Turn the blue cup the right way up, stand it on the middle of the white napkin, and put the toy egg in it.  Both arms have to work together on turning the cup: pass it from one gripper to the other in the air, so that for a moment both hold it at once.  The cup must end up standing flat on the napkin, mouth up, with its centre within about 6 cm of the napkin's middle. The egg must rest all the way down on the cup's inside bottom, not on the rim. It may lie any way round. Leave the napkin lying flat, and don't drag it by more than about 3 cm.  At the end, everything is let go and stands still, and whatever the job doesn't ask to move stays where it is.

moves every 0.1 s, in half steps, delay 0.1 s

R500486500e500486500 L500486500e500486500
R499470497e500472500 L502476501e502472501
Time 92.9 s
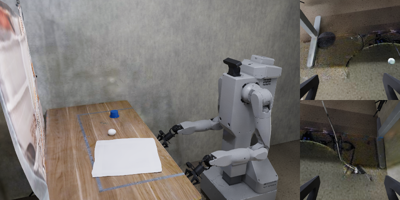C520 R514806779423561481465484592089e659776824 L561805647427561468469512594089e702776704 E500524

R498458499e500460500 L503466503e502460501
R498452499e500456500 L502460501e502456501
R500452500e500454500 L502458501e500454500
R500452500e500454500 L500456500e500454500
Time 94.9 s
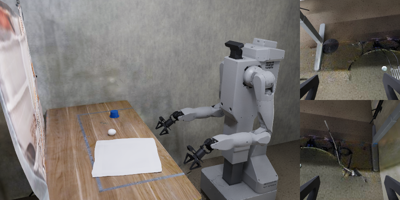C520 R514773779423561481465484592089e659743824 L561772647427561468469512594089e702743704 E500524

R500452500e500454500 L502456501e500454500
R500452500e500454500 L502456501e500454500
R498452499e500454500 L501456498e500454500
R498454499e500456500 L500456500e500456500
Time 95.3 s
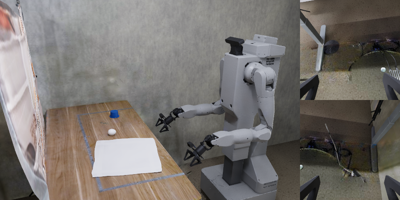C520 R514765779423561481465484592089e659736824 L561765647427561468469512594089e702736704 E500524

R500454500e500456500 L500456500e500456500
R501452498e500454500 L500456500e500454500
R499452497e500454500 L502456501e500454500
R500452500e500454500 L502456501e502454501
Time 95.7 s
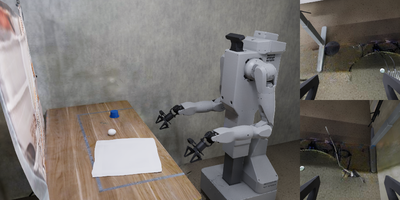C520 R514759779423561481465484592089e659729824 L561758647427561468469512594089e702729704 E500524

R500452500e500454500 L502456501e500454500
R498452499e500454500 L501456498e500454500
R498454499e500454500 L500456500e500454500
R498452499e500454500 L500456500e500454500
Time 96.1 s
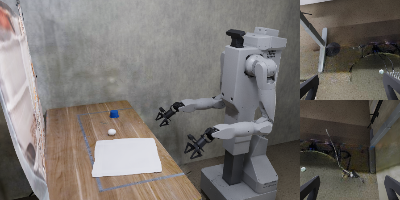C520 R514752779423561481465484592089e659722824 L561751647427561468469512594089e702722704 E500524

R501452498e500454500 L500456500e500454500
R501452498e500454500 L502456501e500454500
R498452499e500456500 L502456501e502456501
R500454500e500456500 L500456500e500456500
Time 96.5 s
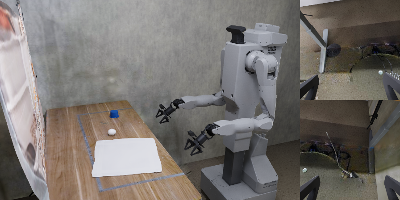C520 R514744779423561481465484592089e659715824 L561744647427561468469512594089e702715704 E500524

R500454500e500454500 L501456498e500454500
R499452497e500454500 L501456498e500454500
R500452500e500454500 L502454501e500454500
R500452500e500454500 L500454500e500454500
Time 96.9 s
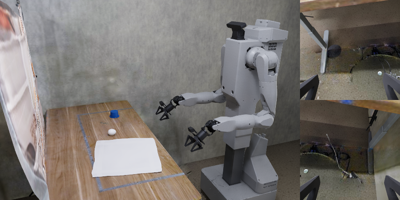C520 R514738779423561481465484592089e659708824 L561737647427561468469512594089e702708704 E500524

R498456499e500456500 L500458500e499456502
R498468499e500470500 L500472500e500470500
R499482497e500484500 L501484503e502484501
R501490498e500494500 L502494501e502494501
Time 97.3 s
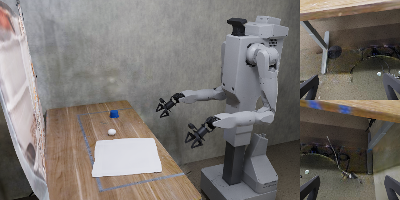C520 R514732779423561481465484592089e659702824 L561731647427561468469512594089e702702704 E500524

R500494500e500496500 Le500496500
R498494499e500496500 Le500496500
R500496500
R500496500 L499496502
R500496500
hold
R500496500
hold
R500496500
hold
hold
hold
hold
hold
L501496498
hold
L500496500
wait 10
E500627
E500627
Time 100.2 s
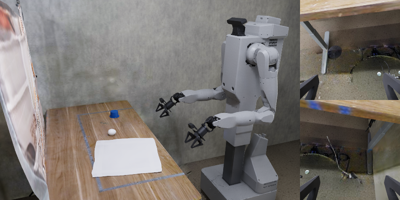C520 R514732779423561481465484592089e659702824 L561731647427561468469512594089e702702704 E500528

E500582
E500519
hold
hold
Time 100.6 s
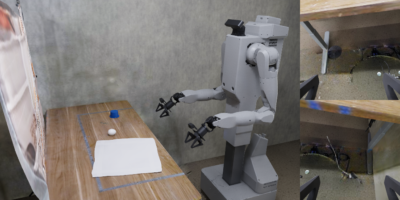C520 R514732779423561481465484592089e658702825 L561731647427561468469512594089e702702703 E500550

R497488514508488494500 L494484517507514505500
R495478528515476488500 L486472533514526507500
R486468546521470488500 L489462532516530510500
R476456555522472491500 L489460526516530510500
R479458548523468489500e424454615 L487462531516532510500
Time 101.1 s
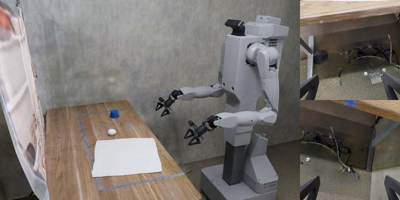C520 R514730783432569475450480584089e652699837 L559727655420559488486500599089e704701697 E500550

R485462543524466487500e419444616 L488462530516530510500
R485462550524466487500e414434618 L484460533516530510500
R483460554526464486500e409420621 L482460534515530512500
R480456559526464486500e403408619 L482462532515532512500
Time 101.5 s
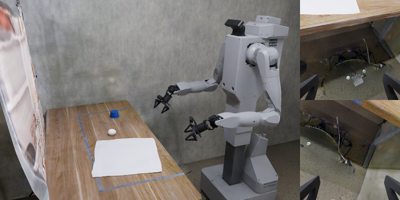C520 R513726788443577471433477571089e640692854 L556720663416553514509487599089e705699688 E500550

R479454560527462484500e400398616 L485464531516532510500
R479454565529460483500e398388610 L486464529516530510500
R479454571531458483500e399380602 L483460530516530510500
R476452574531458483500e402376593 L482462532516530510500
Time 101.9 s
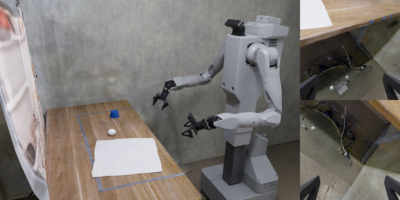C520 R513722793455584470419476553089e628680869 L554714671419543540533476592089e702697680 E500550

R474448576531458483500e404374581 L482462532516530510500
R474446576531458483500e411378566 L483462530516530510500
R472444575531460485500e418388552 L483462530516530510500
R469444570528464486500e430402537 L481460529518530510500
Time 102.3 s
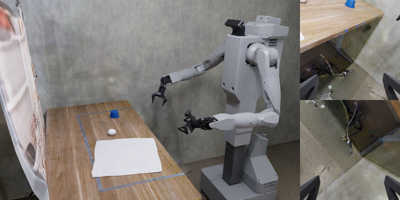C520 R512719802472593475406480529089e615664880 L551708680428531562554468578089e695695674 E500550

R469446563525466488500e439418523 L481460529518530510500
R473450558524466487500e447430511 L481460531516530510500
R474452550521468488500e454444503 L481460531516530510500
R475456542518472491500 L482462528516526510500
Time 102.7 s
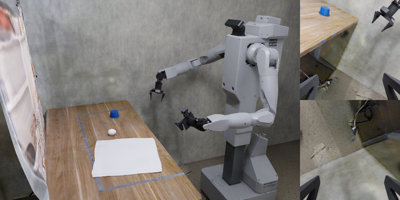C520 R510713812488598485401488503089e604651884 L549702688443518581572464559089e685693671 E500550

R478462533515478495500 L482466521514522509500
R486470523511484493500 L485472520510518508500
R492482512506490496500 L488480517507510505500
R492484510505492498500 L491482514507508505500
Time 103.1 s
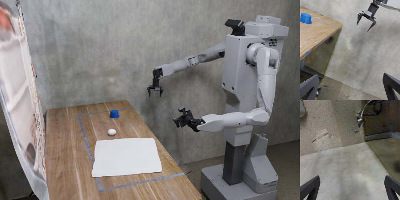C520 R508707818495600493401494487089e599646884 L547697692455509589582463545089e677691669 E500550

R493486513505490498500 L495484513507510505500
R493486513505492498500 L493486513506510502500
R491484514507492498500 L491480514505510504500
R493484513508492496500 L491480514507510505500
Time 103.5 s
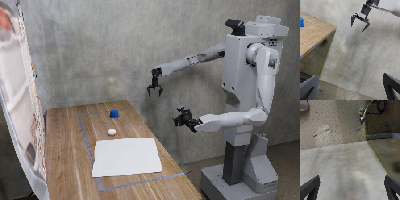C520 R507706820498600497402497481089e598645883 L546695694461504592585463538089e673690670 E500550

R494486511506492496500 L492482512507510505500
R494486506503494499500e489476502 L493486513506506502500
R495490502e492478504 L495488507e493490489
R495488502 L499492504e500490487
